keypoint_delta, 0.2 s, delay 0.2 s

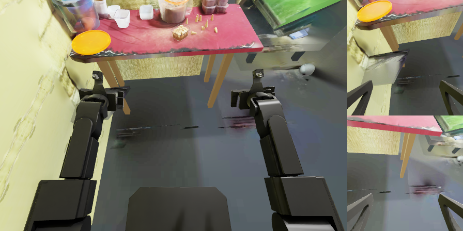R 290 493 384, 8 57 82, 99 -14 1, 100. L -266 492 376, -12 56 82, 98 17 3, 99. Base. Camera 593, 0 87 49, 100 0 0

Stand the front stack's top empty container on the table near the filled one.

R500488500504497502495498502 L500488500500497502500497502 B500500500
